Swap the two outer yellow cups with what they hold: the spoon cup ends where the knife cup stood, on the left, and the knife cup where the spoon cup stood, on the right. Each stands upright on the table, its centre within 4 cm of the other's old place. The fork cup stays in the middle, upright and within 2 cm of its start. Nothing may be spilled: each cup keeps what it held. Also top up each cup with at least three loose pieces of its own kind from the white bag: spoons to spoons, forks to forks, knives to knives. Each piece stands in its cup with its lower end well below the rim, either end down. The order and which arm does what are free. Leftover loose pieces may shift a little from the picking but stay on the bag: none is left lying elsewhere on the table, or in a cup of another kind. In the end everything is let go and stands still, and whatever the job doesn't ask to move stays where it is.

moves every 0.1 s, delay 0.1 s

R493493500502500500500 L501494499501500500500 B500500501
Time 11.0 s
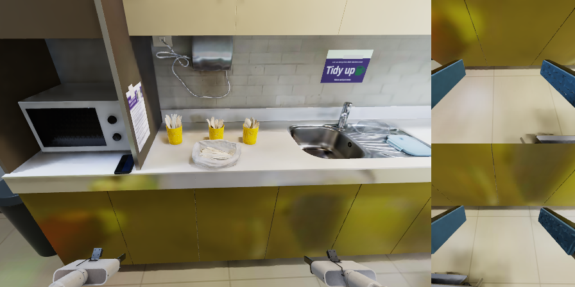C530 R600699368496569572600502503094e605644241 L396697370500567574600499501094e392644241 E500530

R488485500503500500500 L505487498503500500500
R473472499506499500500 L507477496505500500500
R462461499509499500500 L509469494507501500500
R455456498510499501500 L510460492510500500500
R452453498511499501500 L511453490511500500500
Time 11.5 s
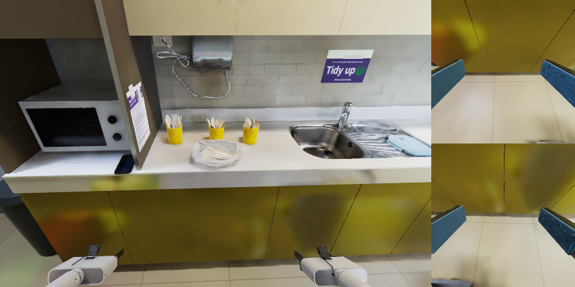C530 R585686367495561579600502505094e595643236 L397685369498560580600500502094e392643237 E500530

R451452498511499501500 L511450490511500501500
R451452497511499501500 L510449490512500501500
R451449497511499500500 L511446489511501502500e402455509
R451449498511499500500 L510445489511502503500e409449525
R451449498511499501500 L510442489513502504500e434448528
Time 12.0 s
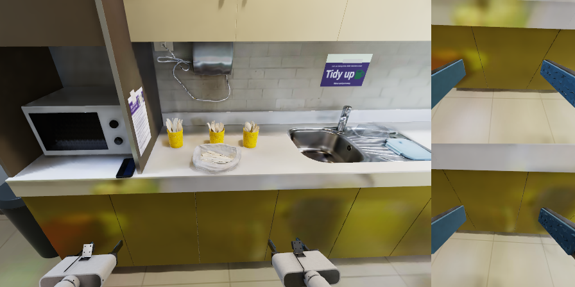C530 R557667365491543590600501509094e574640225 L402666363496542591600498505094e372639232 E500530

R451450497510499501500 L510443489513501504500e425427591
R452451497510499501500 L510451491510501502500e452444576
R454453498510500501500 L500450491511500504500e480461533
R463461498508500500500 L505464493508500502500
R471469498507499501500 L506476494505500500500
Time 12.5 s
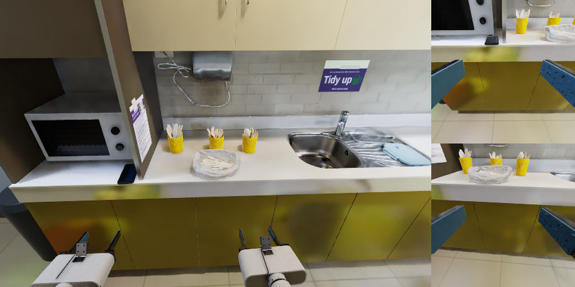C530 R531650365490525596599501510094e555632220 L407649361497522598600502503094e345624259 E500530

R481480499505500500500 L504483496503500500500
R488485500503500500500 L504488496502500500500e502497497
R495493500 L504495497
R501496500e501503500 L503497498e499502501
R502500500e501507500 L502501498e499505502
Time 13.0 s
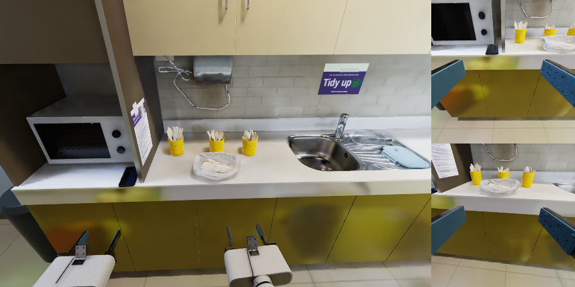C530 R521645363486518597599501514094e553628219 L407644356495516599600502505094e348624255 E500530

R503502501 L502503499
R503501501 L502502499
R502501500 L503502498
L502501499
hold
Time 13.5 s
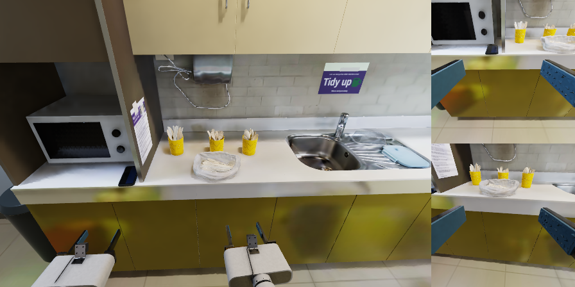C530 R521644363487518597599500513094e553628219 L407643356495516599600502505094e347623255 E500530

B505499500
B510498499
B514497499
B517496499
B518495499
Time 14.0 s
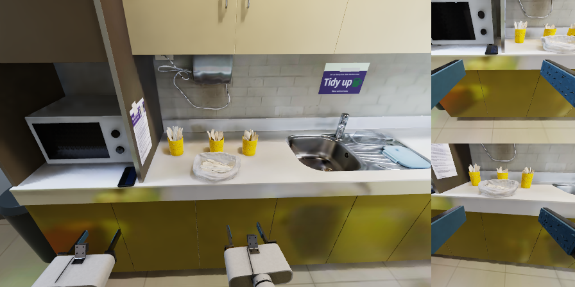C530 R521644363487518597599500513094e553628219 L408643357495516599600502505094e348623256 E500530

B518495498
B518495498
B518495498
B518495498
B518495498
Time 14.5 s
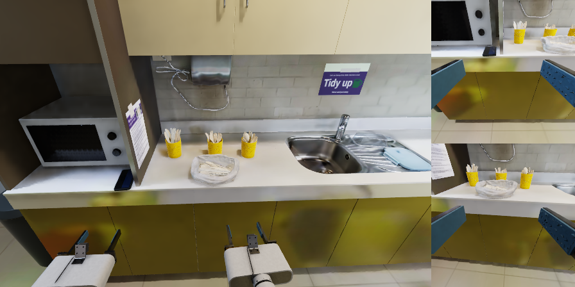C530 R522647364488518598599500513094e553630220 L408646358495516599600502505094e348626257 E500530

B518495498
B518495498
B518495499
B518495499
B518495498
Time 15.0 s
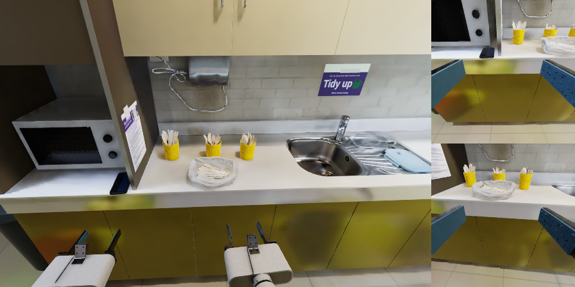C530 R522646366488518598599500513094e552630222 L408646360495516599600502505094e348626259 E500530

B518495498
B518495498
B518495498
B518496498
B518496498
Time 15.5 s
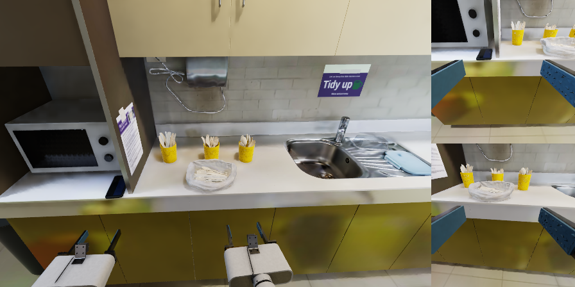C530 R523646365487518598599500513094e554629221 L409645359495516599600502505094e349625258 E500530

B518496498
B518495498
B518495498
B518495498
B518495498
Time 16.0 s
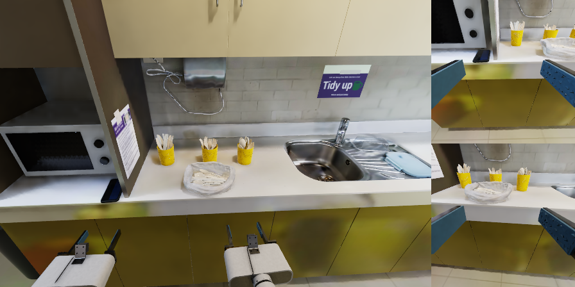C530 R523648364488518598599500512094e553632220 L410647358496516599600502504094e349628258 E500530

B518495498
B518495498
B518495498
B518495498
B518495498
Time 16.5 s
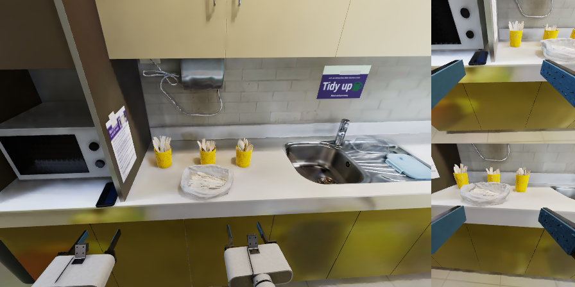C530 R524643365487518598599500513094e555627221 L410643359495516599600502505094e350623257 E500530

B518495498
B518495499
B518495499
B518495498
B518496498
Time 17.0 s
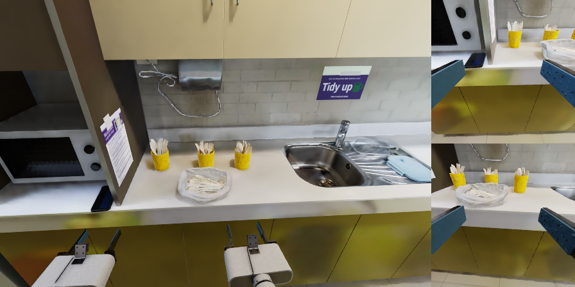C530 R523645365488518598599500513094e554629221 L410645360495516599600502505094e349625259 E500530

B518496498
B518496498
B518495498
B518495498
B518495498
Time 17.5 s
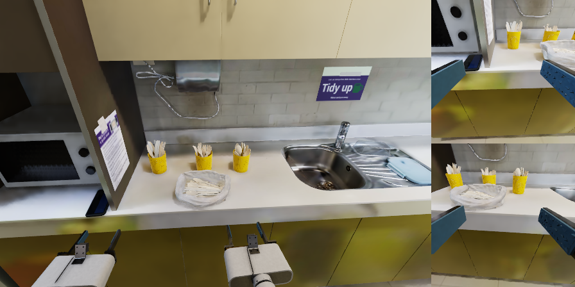C530 R523645364487518598599500513094e553629220 L409645358495516599600502505094e348625257 E500530

B519495498
B519495498
B519495498
B518495498
B518495499
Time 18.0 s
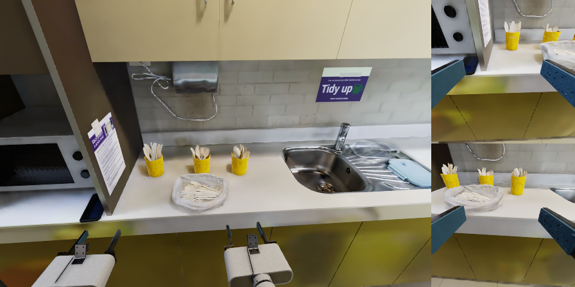C531 R526650364488518598599500512094e556634220 L412649358495516599600502504094e351629257 E500530

B518495498
B518495498
B518495498
B518495498
B518496498
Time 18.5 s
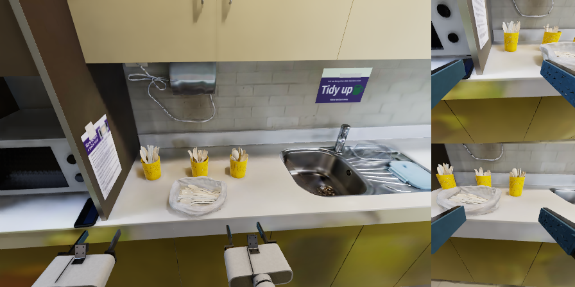C530 R521644361488518598599500513094e551627217 L407643356495516599600502505094e346623255 E500530

B518496498
B518496498
B518495499
B518495498
B518495498
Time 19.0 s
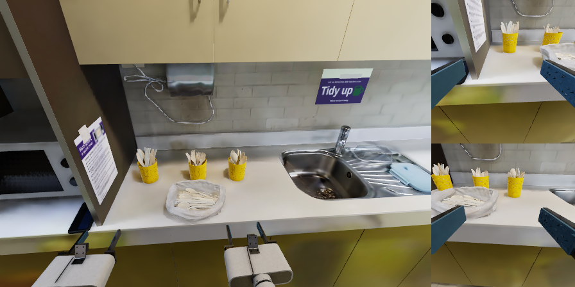C531 R522648363487518598599500513094e553632219 L409647357495516599600502505094e348627256 E500530

B518495498
B518495498
B518495498
B518495498
B518495498
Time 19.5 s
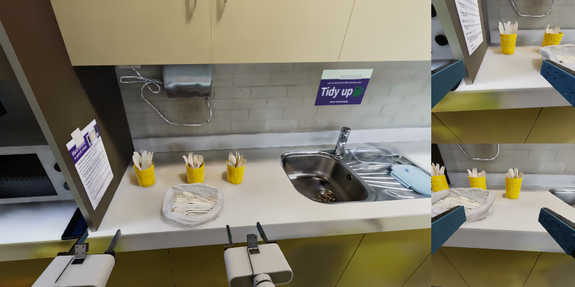C531 R522650365487518598599500513094e553633221 L408649359495516599600502505094e348629257 E500530

B518495499
B518495499
B518495498
B518495498
B518496498
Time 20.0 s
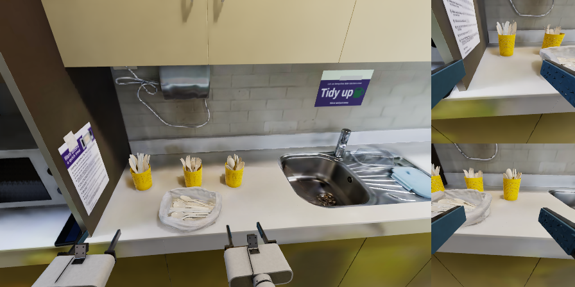C530 R519643359488518598599500512094e549627215 L405643354495516599600502504094e344623253 E500530

B518496498
B518496498
B518495498
B518495498
B518495498
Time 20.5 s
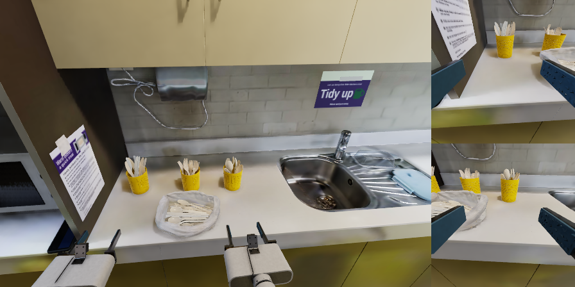C530 R521642361487518598599500513094e552626217 L407641355495516599600502505094e347621254 E500530

B518495498
B518495498
B518495498
B518495498
B518495498
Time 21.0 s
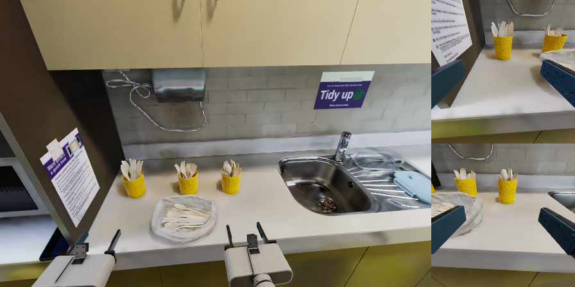C530 R526647366487518598599500513094e557631222 L412646360495516599600502505094e352626259 E500530

B518495498
B518495498
B514497499
B509498499
hold
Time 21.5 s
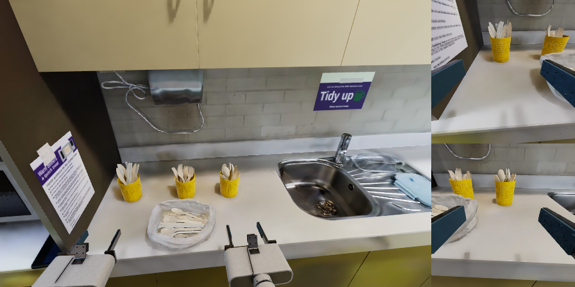C530 R523643366487518597599500513094e555627222 L409642359495516598600502505094e349623258 E500530

hold
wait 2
B506499500
B510500500
B515500500
B518501500
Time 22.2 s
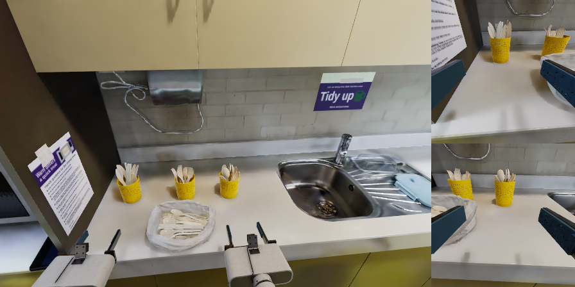C530 R522645364487518598599500513094e553629220 L408644358495516599600502505094e348625257 E500530

B519501501
B519501501
B518501500
B518501500
B518501500
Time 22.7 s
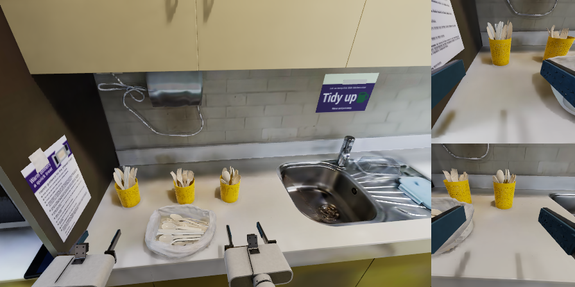C530 R522644362487518597599500513094e554627219 L408643356495516598600502505094e348623255 E500530

B518501500
B519501500
B518501500
B518502501
B518502501
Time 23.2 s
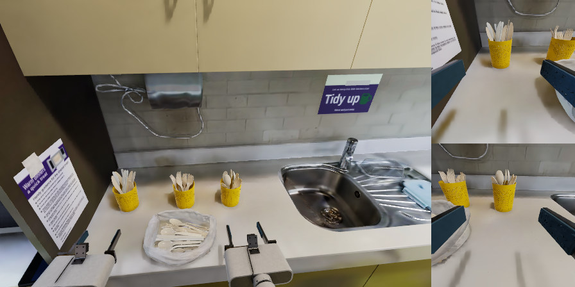C530 R522646364487518598599500513094e553630220 L408646358495516599600502505094e348626257 E500530

B518502500
B519502500
B519502500
B519502500
B518502500
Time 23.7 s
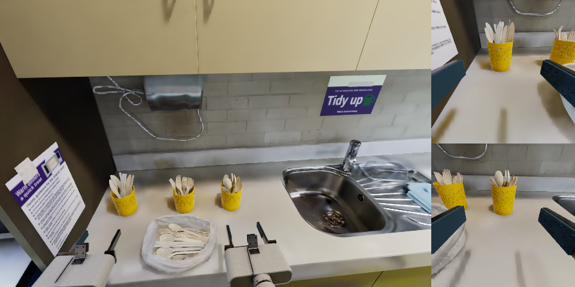C531 R522647365487518598599500513094e553631221 L408647359495516599600502505094e348627258 E500530

B518502500
B518502501
B518502501
B518502500
B518502500
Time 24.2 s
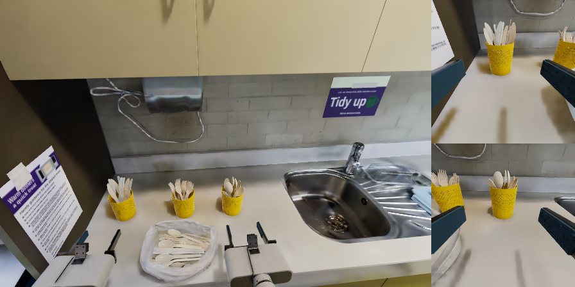C530 R521649368488518598599500512094e551632224 L407648363495516599600502504094e346628262 E500530

B518502500
B519503500
B519503501
B519503501
B518502500
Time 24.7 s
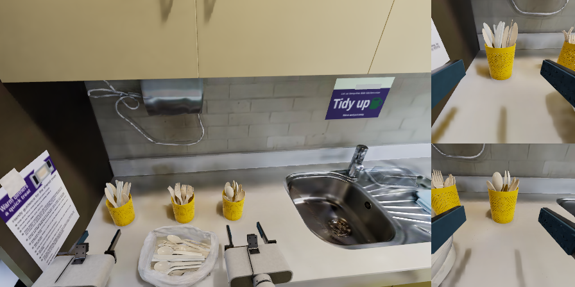C530 R522644364488518598599500512094e552628220 L408644358495516599600502504094e347624257 E500530

B518502500
B518502500
B518502501
B518502501
B513502500
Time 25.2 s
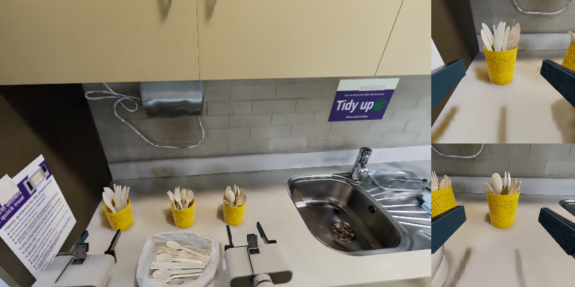C530 R524647364486518597599500514094e556630220 L410646356494516598600502506094e351626254 E500530

B509502500
hold
hold
hold
hold
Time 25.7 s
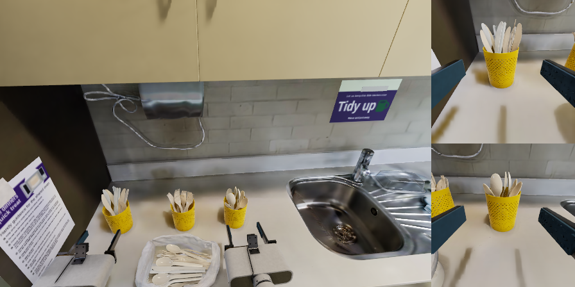C530 R525645364487518598599500513094e556628219 L411644357495516599600502505094e351624256 E500532

E500608
E500608
E500561
E500514
hold
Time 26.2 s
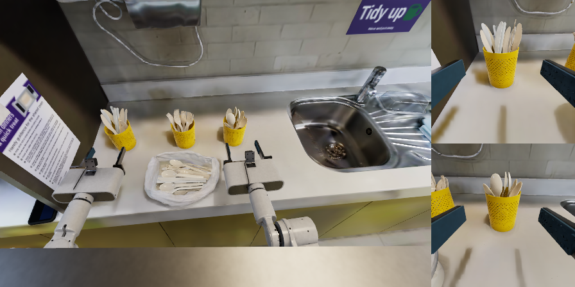C552 R521642357488518598599500512094e551626214 L407642352495516599600502504094e346622251 E500551

hold
R500504505498500500500 L499504504498500500500
R499508510497501499500 L499509509497500500500
R498514519495501499500 L498516518494501499500e504505496
R497519525492500498500 L497521525491501499500e506507496
R497517525492500499500 L497521523492500499500
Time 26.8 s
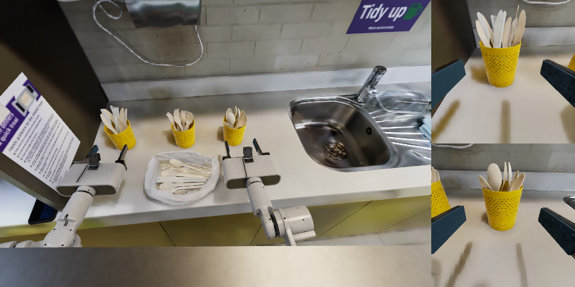C552 R520647363489525596599500511094e551627220 L406647358497524597600502503094e347622251 E500552

R498514523493500499500 L497519521493500499500
R499510516495500499500 L498512515495500499500e508507499
R499506510497500500500e511507518 L499507509497500500500e510511491
R499503504e511507511 L501505503
hold
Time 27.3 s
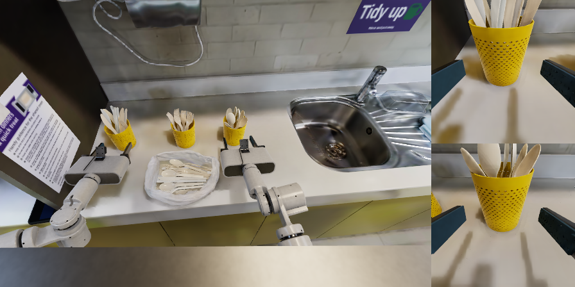C552 R519653372489535593599500511094e553629233 L405654366497533594600501503094e350625252 E500552

hold
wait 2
R499502508 L500501508
R498503516 L499502516
R497501521 L498502522
R496501524e507501528 L499502525e512506507
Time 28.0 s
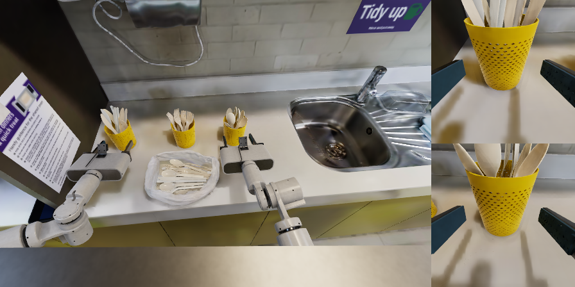C552 R519655376489536593599499512094e554629238 L405655370497534594600502503094e352625254 E500552

R497500522e511502528 L500500522e513508504
R500500519 L500501518
R499499518 L499500518
R498499518 L499499518
R498499516e512500523 L500500515
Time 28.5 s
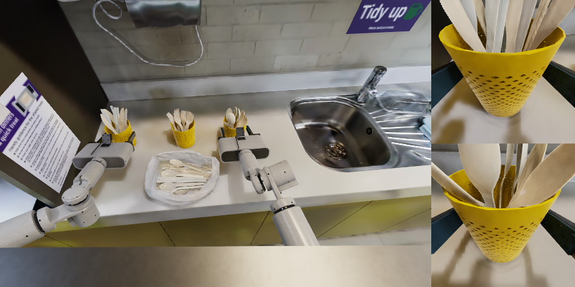C552 R517655387489535593599499511094e556629250 L405655381497534594600501503094e356626259 E500552

R498499513e517501523 L500500513
R501499508501500498489 L500500507500500500489
R501499502501500499488 L500500502500500500489e504504498
R500500500500500500492e508502505 L500500500500500500493e504504497
R500501500500500500492e508502505 L500501500500500499493
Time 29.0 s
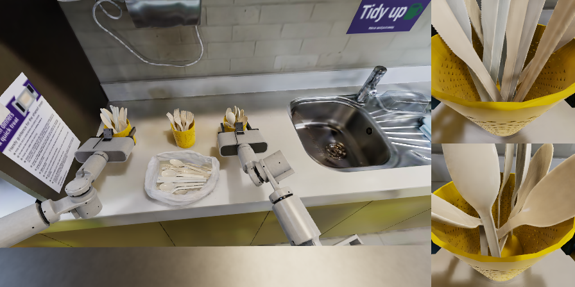C552 R517654391490535593599499511092e559628257 L404655386497534594600502503091e358626262 E500552

R501500500500500500492 L500501500500500500493
R500501500
hold
hold
hold
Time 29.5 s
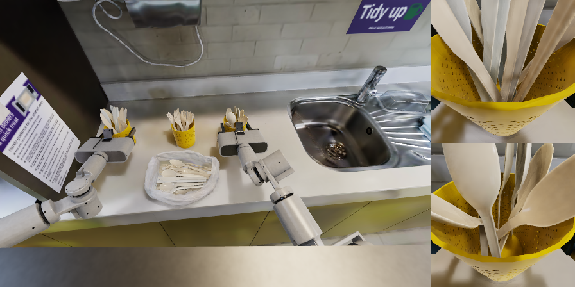C552 R517654392490535593599500511092e561628258 L404655386497534594600501503091e358626262 E500552

hold
hold
R502493500 L500491501
R505485500 L500483501
R511470501 L500466502
R516458502e527504518 L499451502
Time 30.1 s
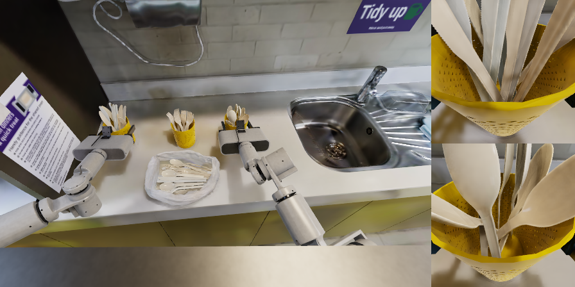C552 R519649391490535593599500511092e564629260 L405649386497534594600502503091e356623264 E500552

R526457506501498500490e541504526 L501444503
R536461510501496499490 L503443504e492478527
R543466512500495500490 L514447507500502499490e474433555
R546470513500495500490 L523452509501504500490
R547471513500495500490 L529459513502506503490
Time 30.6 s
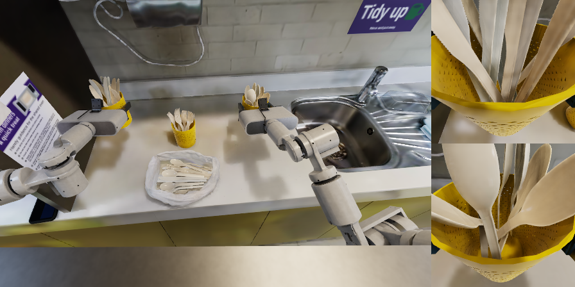C552 R536629395484535592598500517092e585629271 L409621389499534594600500501091e350606281 E500552

R547470513500494500490 L545472513500508500490e527496521
R547470514500494500490 L542484512500507499490
R500500500500500500490 L500500500500500500490 B500500500
R500500500500500500490 L500500500500500500490 B500500500
R509493501 L497502500
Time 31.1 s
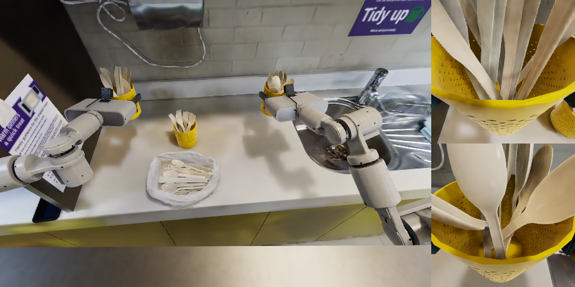C551 R553621407477535591597500525092e609624285 L422615396505534594600502494091e356601294 E500552

R509494503 L496500499
Le499500499
hold
hold
hold
